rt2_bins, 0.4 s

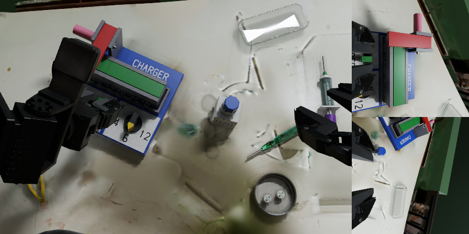R 379 -262 188, 66 38 -65, 50 -87 0, 48. L 423 70 69, 52 -26 -81, -43 -90 1, 20. Camera 139 7 857, 31 -8 -95, -2 -100 8

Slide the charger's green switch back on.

0 128 128 128 128 128 128 107 128 127 113 129 126 128 194
